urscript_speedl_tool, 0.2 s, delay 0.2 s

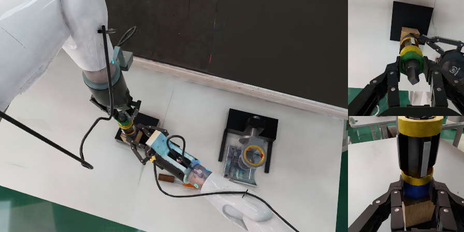R -134 810 256, -77 27 57, 60 0 80, 35. L -135 695 260, 0 100 0, 98 0 -19, 35. Camera 931, 0 94 35, 100 0 0

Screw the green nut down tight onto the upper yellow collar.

speedl(in_tool([0.000, 0.000, 0.000, 0.00, 0.00, 0.00]), a=5) # right
rq_move(255) # right
speedl(in_tool([-0.005, 0.000, 0.005, -0.01, 0.00, 0.95]), a=5) # left
rq_move(255) # left
